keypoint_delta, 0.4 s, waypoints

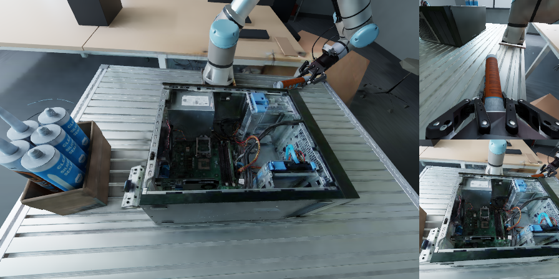R 514 463 752, -62 74 -26, -39 0 92, 48. Camera 486, 8 80 60, 100 -10 0

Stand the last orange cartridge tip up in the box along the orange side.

R500468500496500511505500490
